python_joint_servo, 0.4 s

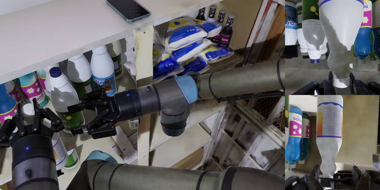R joints 119 -68 105 -211 -46 -4, 428 390 206, 27 96 -7, -96 27 0, 65. L joints 123 -89 122 -210 -134 3, 475 468 261, 98 -18 -5, 18 98 0, 30. Camera 20 443 712, 57 -36 -74, -54 -84 0
right.servo_j([2.080, -1.191, 1.826, -3.684, -0.802, -0.062])
right.gripper.move(0.065)
left.servo_j([2.155, -1.551, 2.128, -3.661, -2.342, 0.052])
left.gripper.move(0.030)

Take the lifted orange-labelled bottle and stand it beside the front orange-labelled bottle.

right.servo_j([2.106, -1.159, 1.781, -3.671, -0.827, -0.059])
right.gripper.move(0.066)
left.servo_j([2.173, -1.576, 2.153, -3.652, -2.373, 0.061])
left.gripper.move(0.000)
